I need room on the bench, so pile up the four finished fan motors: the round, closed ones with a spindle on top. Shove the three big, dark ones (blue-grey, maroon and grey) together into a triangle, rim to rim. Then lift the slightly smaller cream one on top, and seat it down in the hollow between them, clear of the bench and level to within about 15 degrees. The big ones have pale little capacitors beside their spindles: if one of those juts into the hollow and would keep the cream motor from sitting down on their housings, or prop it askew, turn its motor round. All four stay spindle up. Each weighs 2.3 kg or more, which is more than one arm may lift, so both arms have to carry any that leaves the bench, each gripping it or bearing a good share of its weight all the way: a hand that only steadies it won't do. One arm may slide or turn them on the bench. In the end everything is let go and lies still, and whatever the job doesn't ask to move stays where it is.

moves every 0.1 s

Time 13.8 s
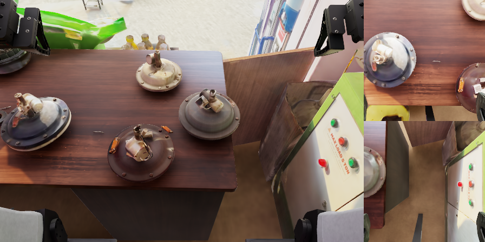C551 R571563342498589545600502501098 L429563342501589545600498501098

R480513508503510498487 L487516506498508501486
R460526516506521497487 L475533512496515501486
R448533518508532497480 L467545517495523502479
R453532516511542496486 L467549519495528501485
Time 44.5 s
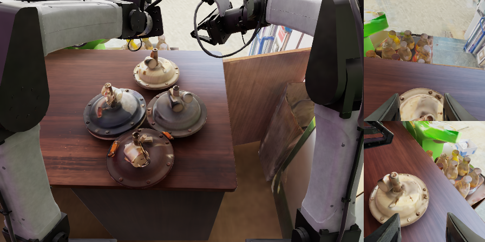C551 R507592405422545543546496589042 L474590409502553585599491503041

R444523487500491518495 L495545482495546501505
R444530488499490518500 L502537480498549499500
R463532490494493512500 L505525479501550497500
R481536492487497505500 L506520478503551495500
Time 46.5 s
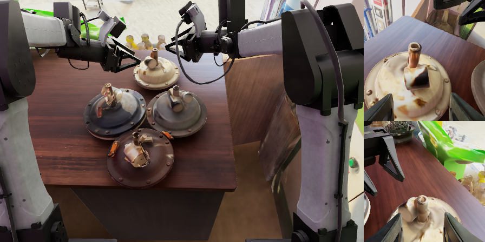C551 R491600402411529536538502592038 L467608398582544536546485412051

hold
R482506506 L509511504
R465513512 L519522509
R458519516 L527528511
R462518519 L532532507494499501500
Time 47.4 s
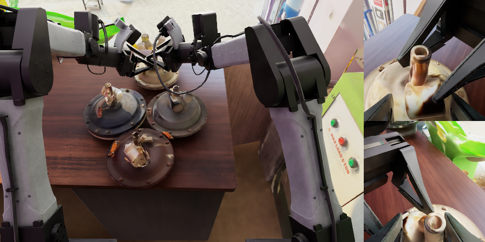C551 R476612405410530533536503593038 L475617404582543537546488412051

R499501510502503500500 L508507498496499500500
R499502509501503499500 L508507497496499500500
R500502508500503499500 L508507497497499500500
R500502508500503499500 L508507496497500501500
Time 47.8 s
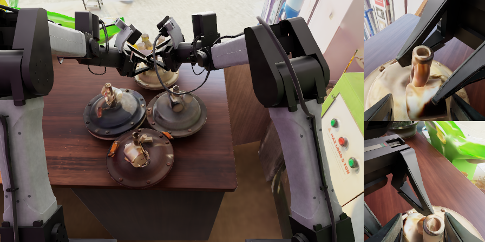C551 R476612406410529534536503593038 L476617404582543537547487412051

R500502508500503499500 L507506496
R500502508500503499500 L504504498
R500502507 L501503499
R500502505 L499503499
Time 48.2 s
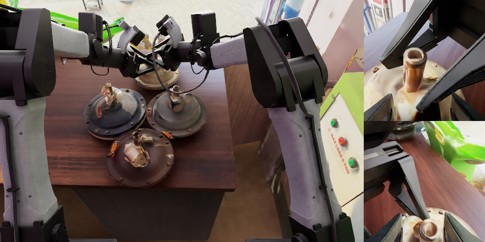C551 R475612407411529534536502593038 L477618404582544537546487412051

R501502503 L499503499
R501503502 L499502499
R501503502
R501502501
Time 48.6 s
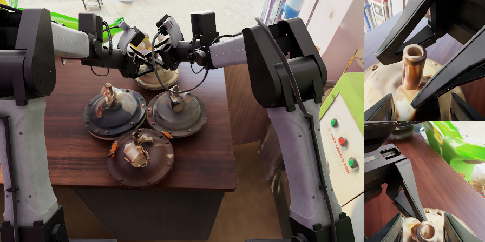C551 R475612407411529535537502593038 L477618403582545536547486413051

R501503501
R501502501
R501503501
R501503501
R501502501
R501502500
R501502500
R501502500
R501502500
R501502500
R501502500
R501502500
R501502500
R501502500500500500462 L500500500500500499460
R501502500500500500462 L501500500500500499460
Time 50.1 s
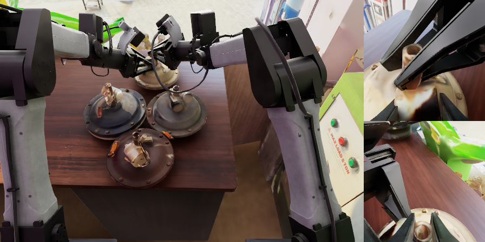C551 R476612408412529536538501592015 L477618403582545536547486413029

R500502498500499500485 L501500500500500499469
R500502497499499500485 L501499500500500499475
R500502497499499500485 L501499500500500500475
R500502498 L501499500500500500475
R500502498
R500501498
R500501498
R500502498
R500501498
R500501498
R500502499
R500502499
R499483499 L501483500
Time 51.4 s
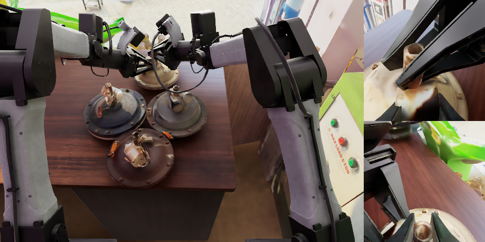C551 R476612408412530536538501592015 L477618403581545537547485413026

R499465500 L501466500
R498447500 L501449501
R499431501503500502490 L501432503504501499490
R499415502505501504490 L502416504509502498490
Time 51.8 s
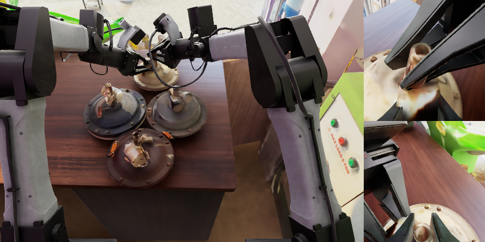C551 R475612406413538532536506593015 L476618401579552532550475417024

R498416503507502506490 L503417506513503497490
R497418504509502508490 L504419509518503496490
R498418506511502509490 L504420511521503496490
R498418506511502509490 L504420510521503496490
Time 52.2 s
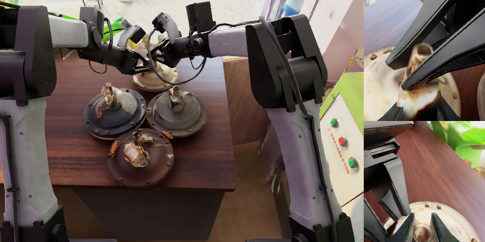C551 R475612406414541530536508593015 L476618400579554530551471419024

R497418506511502509490 L504420510521503496490
R497418506511502509490 L504420510521503496490
R497420506511502509490 L503421510521504496490
R497421505512501509490 L503422510521504496490
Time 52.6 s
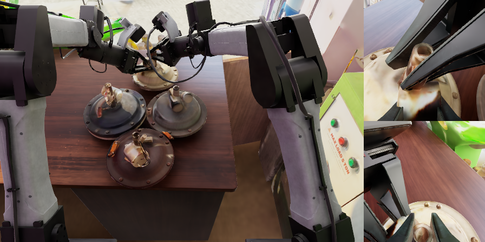C551 R475611406414541531537509592015 L476617401578555530551471419024

R497424504512501509490 L504424509521504496490
R498415500510500508490 L506414504519505496490
R498428497507499507490 L506427501516505496490
R498433489505499505490 L505431492512505496490
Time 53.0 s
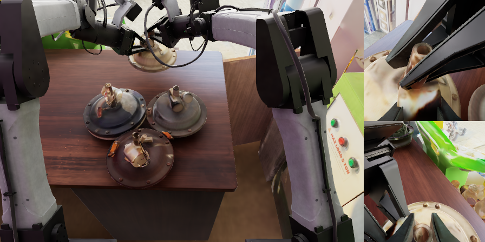C551 R475593409413534536539502592016 L476599404578550537552480417024

R498441481502498504490 L504440484509505496490
R498447473500498502490 L503445474505505497490
R497445469501498503490 L502444471506505498490
R498455477503498503490 L503453478509505498490
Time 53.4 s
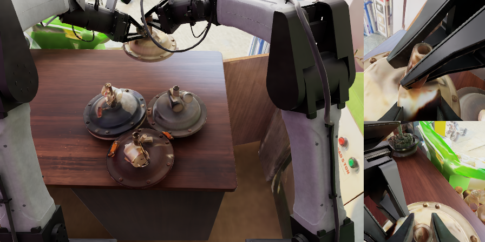C551 R475580403413534535539505592016 L476586398579550536552478417024

R499467485504499503490 L504465487510506498490
R500482491503499502490 L504481492508506498490
R499495494 L504493495505506499490
R499499494 L504498495504506499490
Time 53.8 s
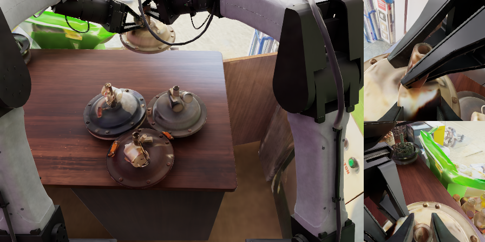C551 R475574402413532537540502592016 L476580397579548538552481416024

R499499494 L504497495504506499490
R499499494 L504498495504505499490
R499499494 L504497495504505499490
R500499495 L504497496504505499490
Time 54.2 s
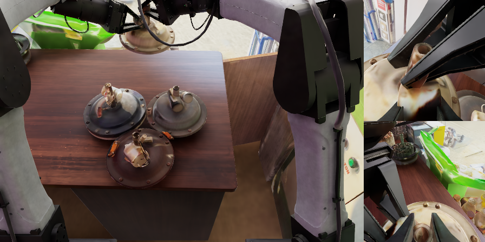C551 R474574401413532537540502592016 L475580396579548538551482416024

R500499495 L504497496504505499490
R499500496 L504498496503504499490
R499500497 L504498497502503499490
R499500497 L504499497501503499490
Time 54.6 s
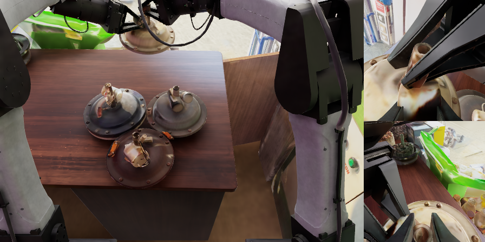C551 R475574401413532537540502592016 L475580396580547538550484415024

R499500497 L504499497
R498501482 L501500483499500499490
R497500468499500500490 L499500469497498499490
R496500464 L498501463495496498490
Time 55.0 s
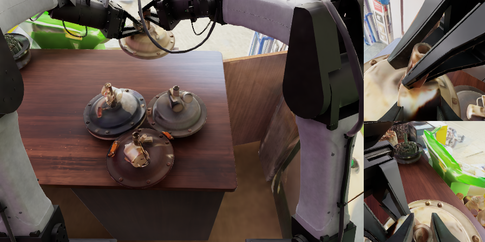C551 R475574395413532537540503592016 L476581390580548537549485414024

R495497462 L496498461496496498490
R495498462 L496499462497496499490
R494502462 L496503461495497499490
R494506461 L495506461494497498490
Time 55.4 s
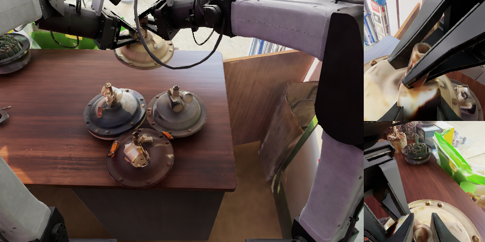C551 R475571381412530537539502592016 L475577377580547538549487414024

R493508461 L495509461494497498490
R492510463498501498490 L495511462494497498490
R492510463 L496511462494497498490
R492511464 L495511463494497499490
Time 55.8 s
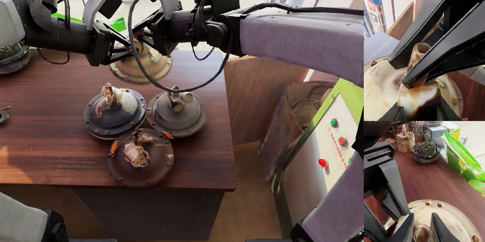C551 R474570367412530537539501592016 L475576362580546539549487414024

R493512469498502498490 L496512468494497499490
R493514475498502498490 L496514473493498499490
R493516481498502498490 L496516480493498498490
R493519484497502497490 L496518483493498498490
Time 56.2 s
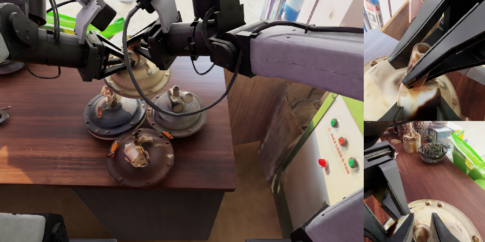C551 R474569356412529537539501592016 L474576352580546539549488414024

R493519488497502497490 L497518486492498498490
R493518491497502497490 L497517490492498498490
R493516494498502497490 L497516493493498499490
R493516495498501497490 L497515494493498499490
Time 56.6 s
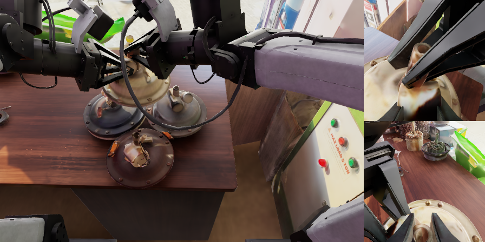C551 R474570352412530537539501592016 L474577347580546539549488414024

R493517496498501497490 L497516495492497499490
R493518496497501497490 L497517495492497499490
R493518496497501497490 L497517495492497499490
R493518499497502497490 L497517498492498498490
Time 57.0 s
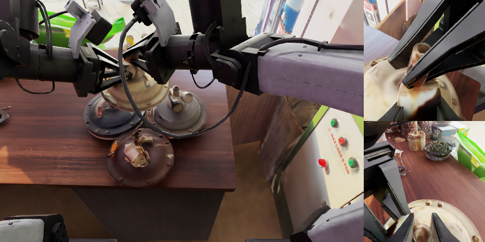C551 R473570349412530537539501592016 L474577344580546539549488414024

R493517502497502497490 L497516501492498499490
R493517504497502497490 L497516503492498499490
R493517505497502498490 L497515504492498499490
R493516505498502498490 L497515504492498499490
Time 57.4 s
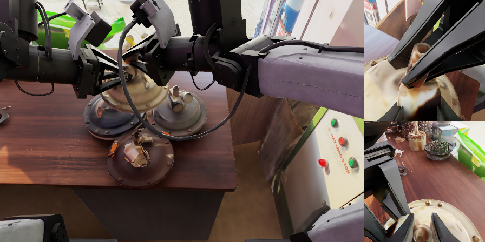C551 R473570348412529537539501592016 L474577344580546539549489414024

R494516505498502497490 L498515504492498498490
R494516505497502497490 L498514504492498498490
R495515505497502497490 L499514504492497498490
R496514505498501497490 L499513504492497499490
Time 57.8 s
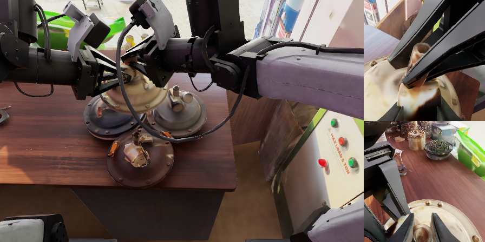C551 R473571348412530537539501592016 L473578344580546539549488414024

R496513505498501498490 L499512504492497499490
R496512505498501498490 L498511505493497499490
R496511505 L498510504493497499490
R497509504 L499508504494497499490
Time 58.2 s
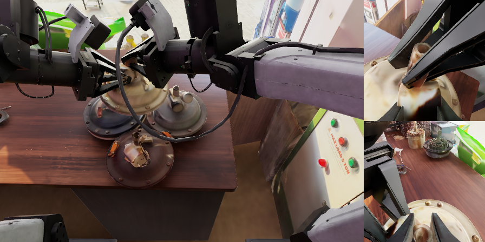C551 R473572349412531537540502592016 L473579344580546539549486414024

R497508504 L499507504494497499490
R497507503 L499506503495498500490
R497505502 L499505503496498500490
R501503502 L497503501497499500490
R503501502500500499490 L495502499498499500490
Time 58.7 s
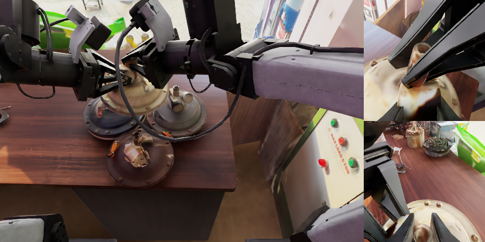C551 R472573349413531537540503591016 L473580344580546538550485415024

R506499502 L494501498500500500490
R508498503 L493500498
R508497503 L494499499
R507496503 L495498500
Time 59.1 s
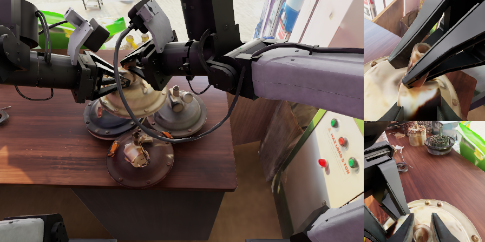C551 R472574348413532536540504592016 L473580343580547537549484414024

R507496503 L495498501
R507496504 L496498501
R504496503 L499498502
R501496502 L501498503
R501496502 L502498503
R501496502 L502498503
R503496504 L501498503
R503496504 L501498503
R503496504 L500498504
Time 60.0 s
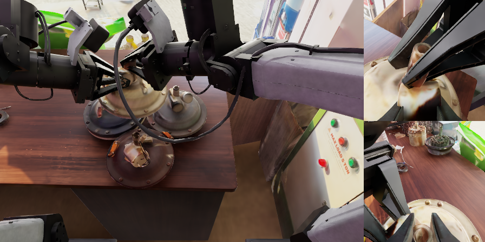C551 R472574348413532536540504592016 L473580343580546537549484414024

R503496504 L500498503
R502496503 L500498503
R501496502 L500498503
R501497502 L500498502
